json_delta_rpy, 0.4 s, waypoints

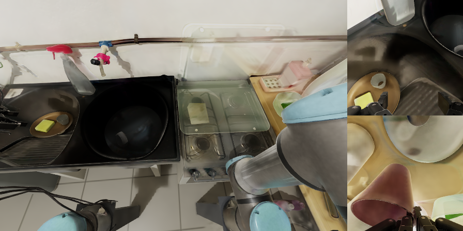R 308 -741 194, 53 -38 -76, 42 89 -15, 7. L 433 670 135, 36 -31 -88, -64 -77 0, 80. Camera 77 -2 745, 50 -5 -86, -5 -100 3

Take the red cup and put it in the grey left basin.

{"right": {"position": {"x": -1.6, "y": 2.3, "z": 19.6}, "rotation": {"roll": -0.3, "pitch": 0.0, "yaw": 0.0}, "grip": 0.00}, "left": {"position": {"x": -0.8, "y": 0.0, "z": -0.3}, "rotation": {"roll": 0.0, "pitch": 0.1, "yaw": 0.1}, "grip": 0.91}}
